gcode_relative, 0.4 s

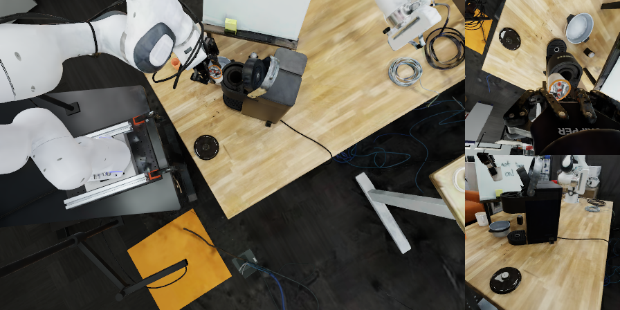R 504 104 374, 30 -22 -93, 62 78 1, 51. Camera 457 -221 1126, 2 7 -100, 95 -32 0

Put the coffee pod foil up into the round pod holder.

G91 G1 X14.9 Y11.3 Z-2.0 A-0.5 B-0.4 C-0.6 S11.3
